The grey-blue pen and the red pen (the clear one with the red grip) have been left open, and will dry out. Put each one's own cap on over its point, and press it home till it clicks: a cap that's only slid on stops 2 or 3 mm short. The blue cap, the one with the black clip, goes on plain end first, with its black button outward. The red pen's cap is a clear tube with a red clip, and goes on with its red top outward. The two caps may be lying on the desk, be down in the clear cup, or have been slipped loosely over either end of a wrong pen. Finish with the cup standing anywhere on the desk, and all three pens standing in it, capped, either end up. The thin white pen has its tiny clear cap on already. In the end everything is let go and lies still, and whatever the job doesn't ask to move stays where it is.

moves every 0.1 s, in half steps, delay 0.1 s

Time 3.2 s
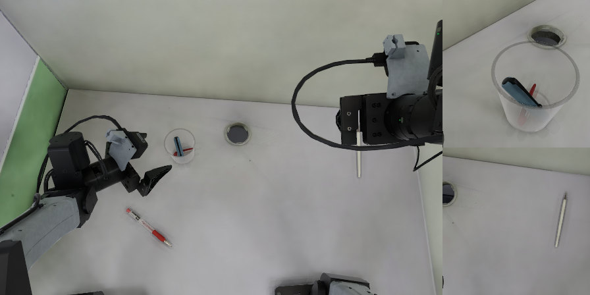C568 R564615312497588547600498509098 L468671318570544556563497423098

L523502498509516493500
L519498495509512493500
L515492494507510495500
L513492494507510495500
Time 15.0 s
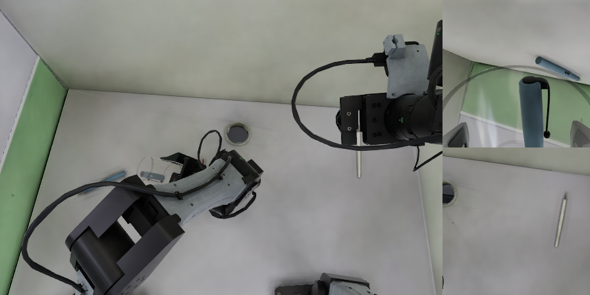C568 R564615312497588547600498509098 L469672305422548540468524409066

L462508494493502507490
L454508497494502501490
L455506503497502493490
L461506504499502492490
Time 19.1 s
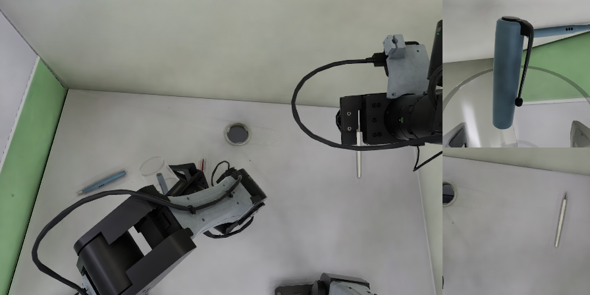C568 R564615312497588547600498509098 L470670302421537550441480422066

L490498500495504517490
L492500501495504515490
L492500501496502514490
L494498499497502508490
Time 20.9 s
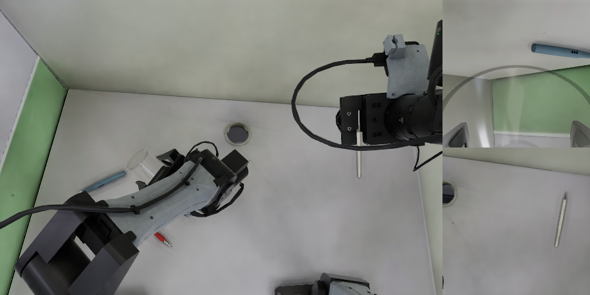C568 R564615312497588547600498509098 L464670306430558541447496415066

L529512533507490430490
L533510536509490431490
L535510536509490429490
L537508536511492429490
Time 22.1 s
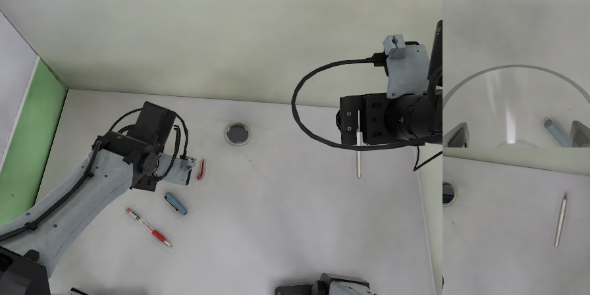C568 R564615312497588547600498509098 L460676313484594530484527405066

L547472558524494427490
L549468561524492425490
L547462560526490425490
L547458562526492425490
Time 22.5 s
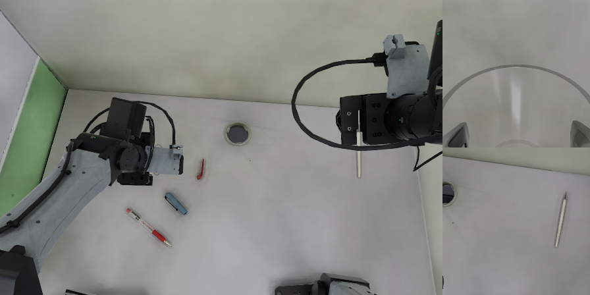C568 R564615312497588547600498509098 L460678315507595530501530405066

L547454562528492426490
L544452564528492426490
L545454562528492427490
L543454562528492427490
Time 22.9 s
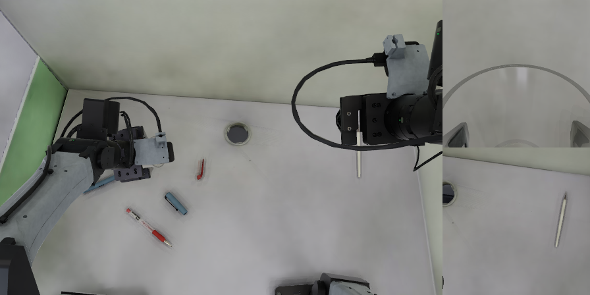C568 R564615312497588547600498509098 L461678319529589536520531407066

L539458561526492427490
L535460560526492427490
L533458560528494429490
L533454560529494430490
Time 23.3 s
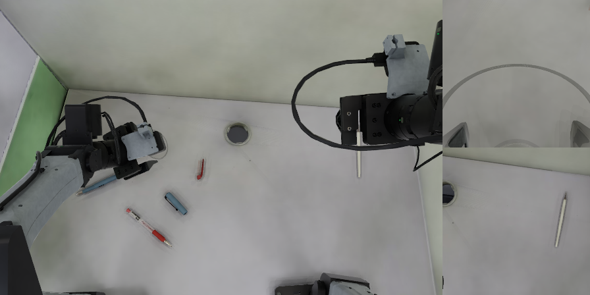C568 R564615312497588547600498509098 L462679323548577542538525411066

L531450560529494430490
L527454557528494429490
L524456552527494431490
L521460548527494433490
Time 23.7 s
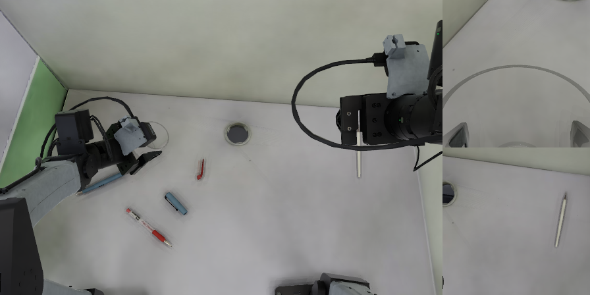C568 R564615312497588547600498509098 L463679328564558551553516417066

L517462543524492437490
L512466538524492439490
L511468532522492441490
L508474524519496456490
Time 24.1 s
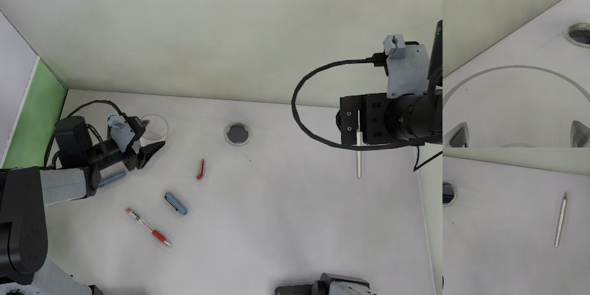C568 R564615312497588547600498509098 L464679334573535559563502422066

L508478515517500472490
L509484508514502486490
L507490505513504492490
L508494503513506496490
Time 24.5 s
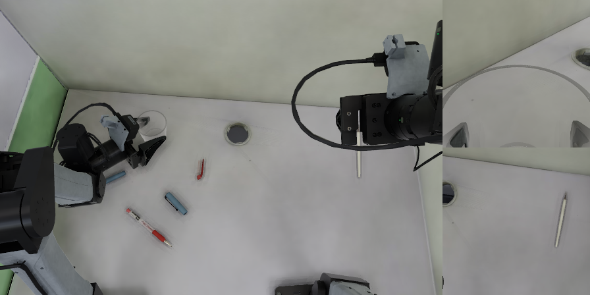C568 R564615312497588547600498509098 L464679336574523563566496425065

L508496501512506498490
L508500501511506498490
L506500501508506499490
L506500499506504499490
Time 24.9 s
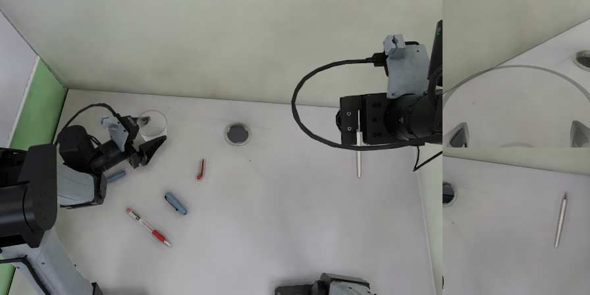C568 R564615312497588547600498509098 L464679336575520563565497424065

L506500499504504499490
L506500499504504499490
L506500499504504499490
L506500499504504499490
L506500499
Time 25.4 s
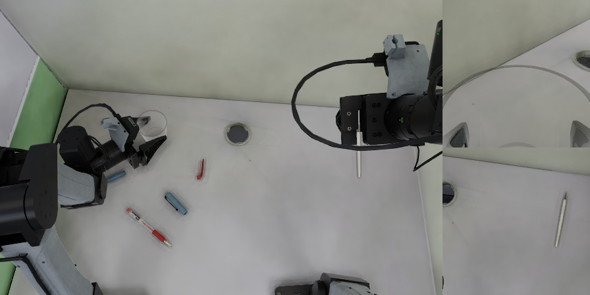C568 R564615312497588547600498509098 L464679336575520563565498424065

L506500499
L504500499
hold
hold
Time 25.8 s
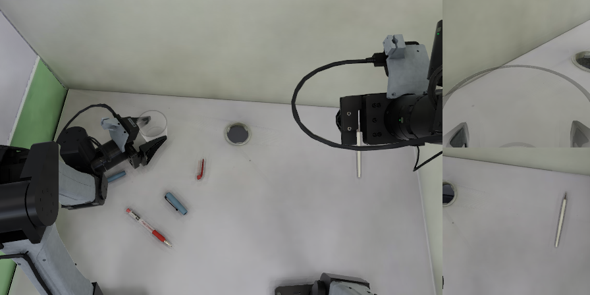C568 R564615312497588547600498509098 L465679336575519563565499424065

hold
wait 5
L500500500500502500534
L500500500500502500534
L502494500502502500522
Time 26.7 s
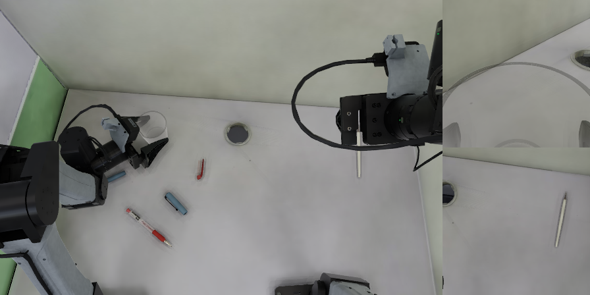C568 R564615312497588547600498509098 L465681336575520563564496424087

L501480504510502502500
L486460496512502502500
L470446483514502502500
L460432473512500502500
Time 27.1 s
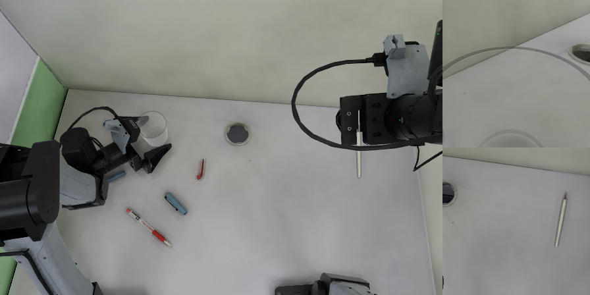C568 R564615312497588547600498509098 L464682335576521562564494423098

L455430464510500502500
L458438461506502501500
L463446456
L476468458493492507500
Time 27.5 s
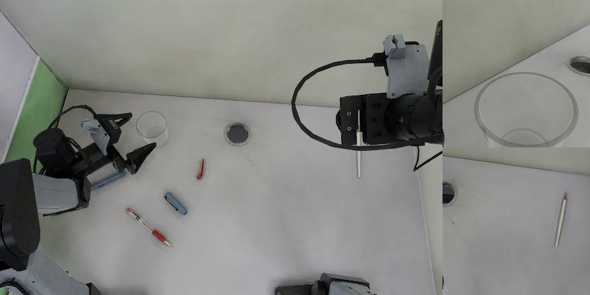C568 R564615312497588547600498509098 L456671331575518564565499424098

L491486458483482516500
L498500461476472521495
L495510471472464526495
L490520472468458525494
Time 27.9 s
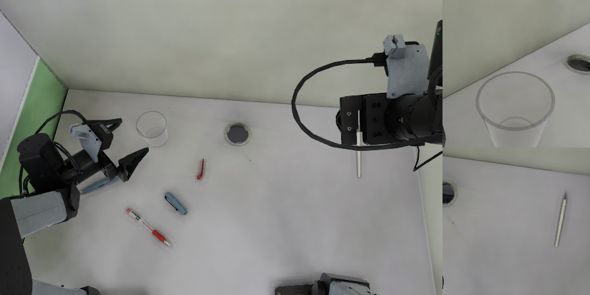C568 R564615312497588547600498509098 L454667325568526568571499429095

L486524473466456525500
L482526473464452525495
L478526472462450522500
L476526470460450520495
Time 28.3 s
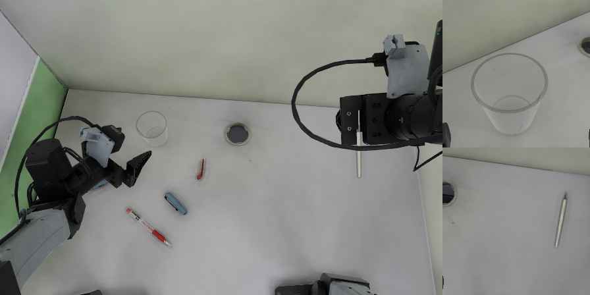C568 R564615312497588547600498509098 L455667321552543574582500442088

L473526467458448520500
L473526467457448517495
L471518469459446516500
R478520498502502500500 L468506475463446514495
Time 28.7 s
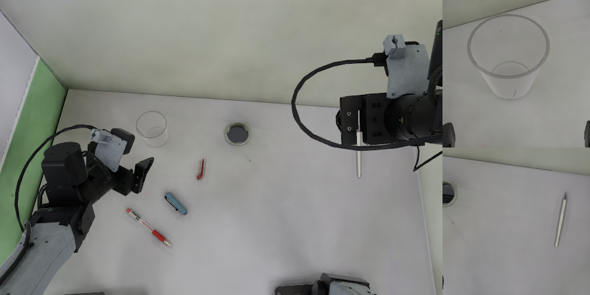C568 R564615312497588547600498509098 L455671316534562571591498458083

R454538497506504501500 L468500475465446515500
R456536497506506501500 L471498481476458510500
R457532501510510500491 L471496481476458510500
R458532511516516499491 L471496477474456508500
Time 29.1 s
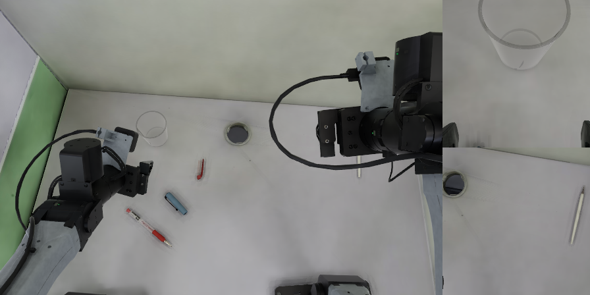C568 R557621310495589546599499511097 L454672312518575564597498476079

R466530509512514498495 L480486487483464507500
R460532510514514500500 L480488485479462507494
R459530514516518501500 L477496476475460506494
R468528511514516500500 L481498481479466505500
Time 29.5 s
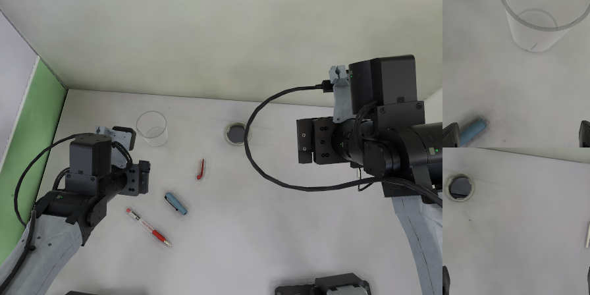C568 R549627309497587549600498509090 L453672309507583556599498490075

R460530510514516500492 L481498477477464504500
R457532513518518501492 L482498475473460504500
R468528511514516500495 L485494481479466503500
R462530510516516503495 L483494479479464503494
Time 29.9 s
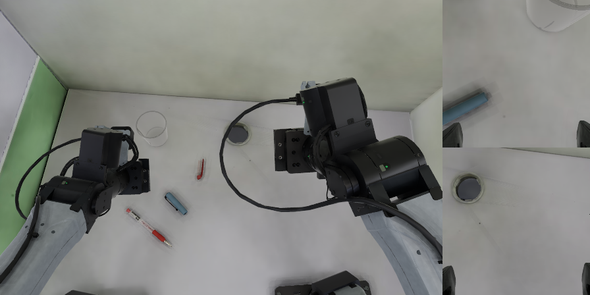C568 R540635308499586551600497508082 L453672306500590544600498504074

R459530514518520503495 L482498471475462502494
R466528511514516500500 L485496477479468503500
R460532510516516501495 L486494475478466500500
R457536515516518501495 L486494471476464500500
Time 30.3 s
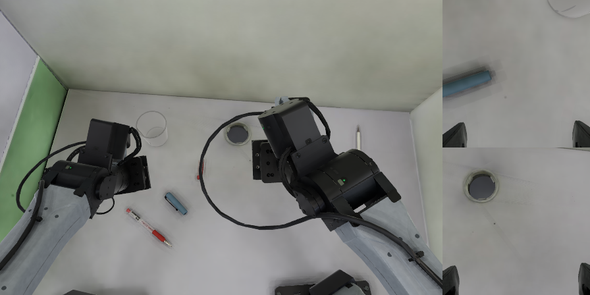C568 R533640307500584554600497505077 L452673303496594533598497518068

R466536513512516500500 L488494476480468501500
R460540512512516500495 L488496474476466498494
R455540513516518503495 L489498468474464496494
R466532511514516500500 L490496474478470497500
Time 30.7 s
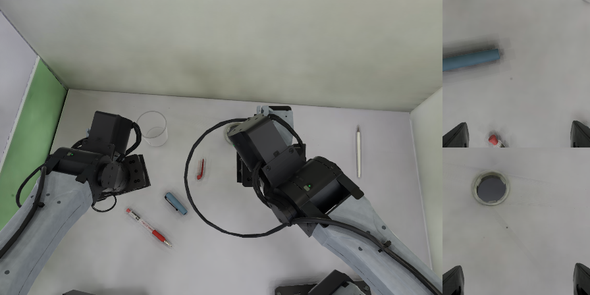C568 R526647307502582557600497501070 L452673300495598521595498532064

R458538509514516500500 L490496472477468494500
R456538511516518501500 L489496468475464492500
R466534511514516500500 L490494474479470495500
R460542508514516500491 L493496470477468492494
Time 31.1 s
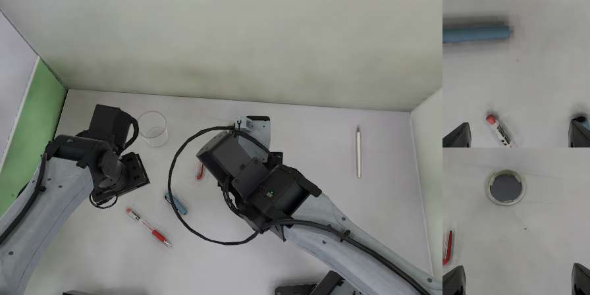C568 R517653307504580560600497498069 L452673297497599510590498544063

R458540509516518503491 L493496467473466490494
R466534509514516500500 L492496472477470490500
R459540506514514500500 L493494468478468488500
R456540507516516501500 L496494465476466486500
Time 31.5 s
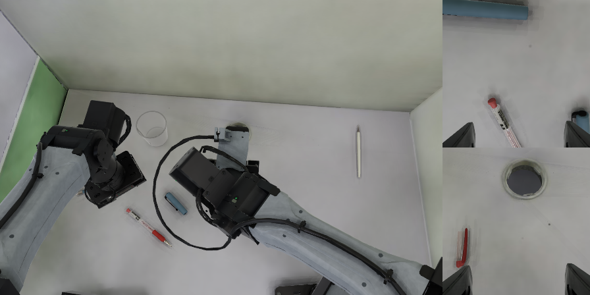C568 R509660306505578562600497495061 L452673294502600499583499556057

R467534507514514500500 L495494471480472489500
R465534506514512500491 L497494471478472488494
R466524511516514503491 L499494471478472488494
R464528510516512501500 L499494471480472489500
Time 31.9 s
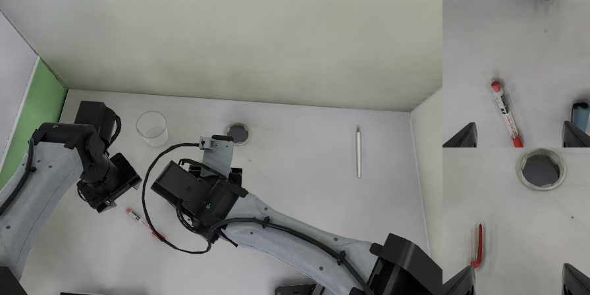C568 R503667306508577564600497491055 L452673291510599491575498567053

R472516508514510500500 L498494475483478491500
R474504512514510502500 L498492475485482494500
R475498514515510505500 L498494477485484494500
R476504512514508502500 L496494477485484494500
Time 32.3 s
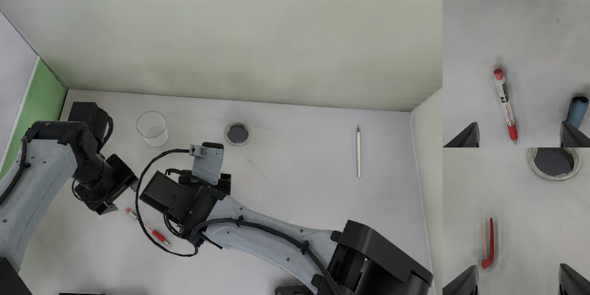C568 R498672305510575565599497489052 L452673289517598487568498573052

R482508509512508500500 L495496479487484494500
R484504510511508498500 L497494481488486496500
R484500510510508500500 L497494479488488496500
R484500510510506500500 L498496477486488496500
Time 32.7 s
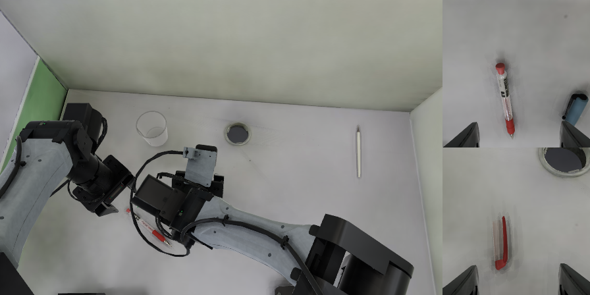C568 R495674305510574566599498487052 L452673288522596486564497577052

R489504506511506498500 L496496477486488496500
R493502507511506498500 L495498479486490498500
R495498507509504497500 L495498479488492500500
R498494510509504497500 L497498481489494502500
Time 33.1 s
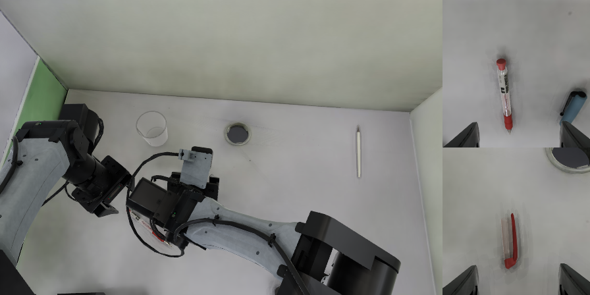C568 R493676305510574567599498486052 L452673288525596485561497579052

R500492510509504497500 L495496481489494502500
R500492510509504497500 L495496481491494503500
R501494508509504497500 L494496485491496503500
R501494506507504497500 L496498489496498501500
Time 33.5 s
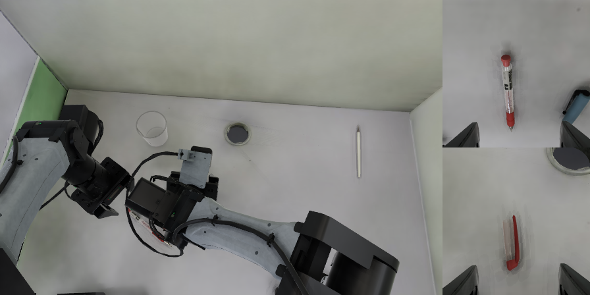C568 R492676306511573568599499486052 L452673287526595482560499580052

R501498504 L497498493
L496500497
hold
hold
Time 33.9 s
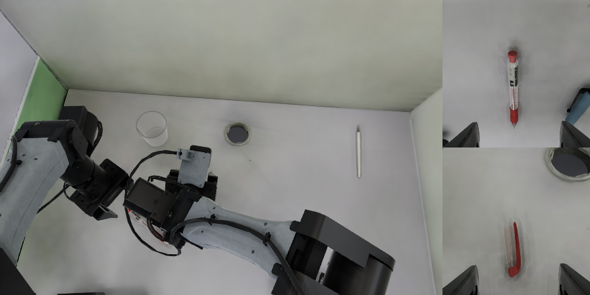C568 R492675307512571570599499484052 L452672285526595481559500581052

hold
hold
hold
R498524514498492500495 L508528491500502500495
R495544532500486500495 L515556482500502500495
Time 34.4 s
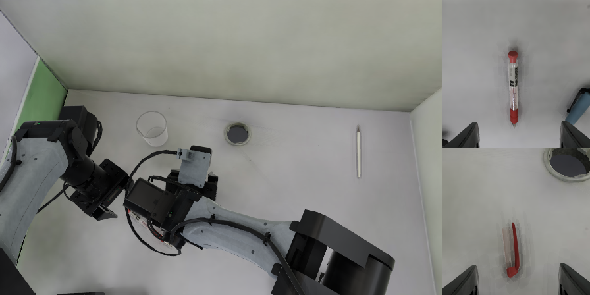C568 R492675307513570570599498484051 L452673285526595481559500581051

R495544530500486500500 L515554484
R498554528498486500500 L517556495
R488552522497484504500 L517560507510502502500
R488552514497486504500 L515564506508502501500
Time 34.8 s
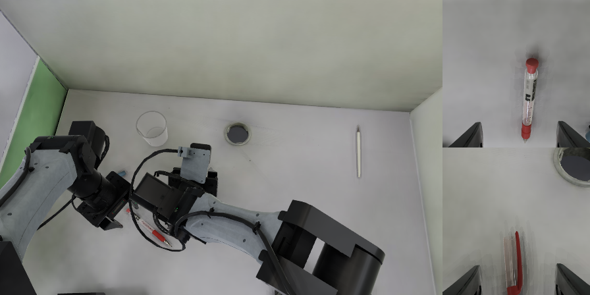C568 R492681311510570571599497489048 L453681281525594478559503581048

R492552509495490503500 L511562510506502501500
R493538503497492504500 L507546517506500499500
R494528501497494506500 L505534517506500499500
R498518500497496504500 L506520513
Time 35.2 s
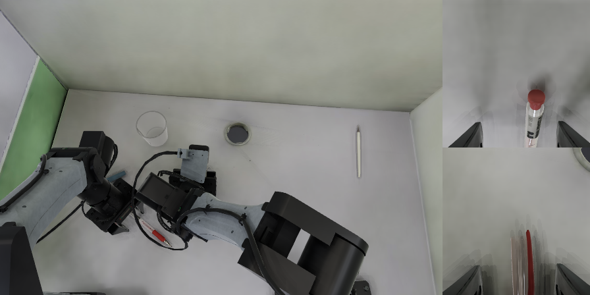C568 R491687312508570571600497492048 L454689280525595479559502581048

R500514500495496503500 L505514509
R502514498496496501492 L506510503500502500492
R504512499496496501492 L506510501498502500492
R505512497496496501488 L504510499498502500488
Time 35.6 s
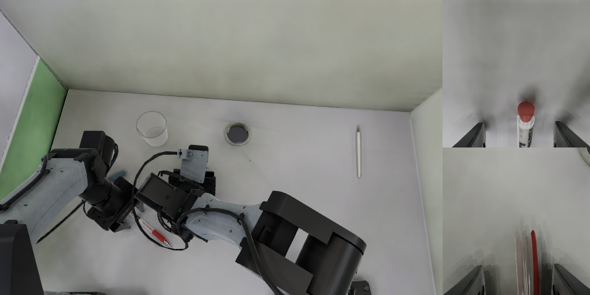C568 R490688312507569572600498492042 L454689281525595482559500581042

R505514497496496501492 L504508499498502500492
R505510497496498501488 L504508499498502500488
R505510497496498499492 L504508499498500500492
R509510495494498497471 L502508498500500500471
